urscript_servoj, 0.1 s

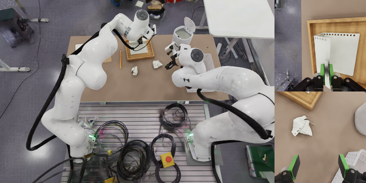R joints 20 -18 3 -157 1 170 -17, 471 -216 109, 48 19 -86, 60 -78 16, 82. L joints -33 37 -1 -75 18 126 39, 687 10 100, 33 7 -94, -93 -16 -34, 9. Camera -213 16 1086, 43 1 -90, 0 -100 -1
servoj([0.3551, -0.3141, 0.0541, -2.7392, 0.0196, 2.9751, -0.2910]) # right
rq_move(1) # right
servoj([-0.5772, 0.6428, -0.0116, -1.3062, 0.3075, 2.1978, 0.6776]) # left
rq_move(228) # left

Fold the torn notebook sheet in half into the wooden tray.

servoj([-0.5935, 0.5867, -0.0072, -1.4287, 0.3250, 2.2649, 0.6354]) # left
rq_move(255) # left
